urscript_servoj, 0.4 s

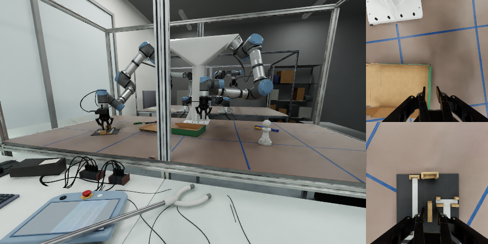R joints 69 -74 63 -58 131 3, 603 -680 28, 0 0 -100, 46 -89 0, 34. L joints -33 -129 -100 -83 -112 122, 424 118 123, 0 0 -100, 15 99 0, 34. Camera 1688 256 341, -95 -23 -20, -24 97 0
servoj([1.1996, -1.2926, 1.1042, -1.0185, 2.2826, 0.0458]) # right
rq_move(155) # right
servoj([-0.5701, -2.2504, -1.7399, -1.4494, -1.9558, 2.1352]) # left
rq_move(155) # left

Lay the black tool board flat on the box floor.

servoj([1.1906, -1.2878, 1.0860, -1.0016, 2.2807, 0.0537]) # right
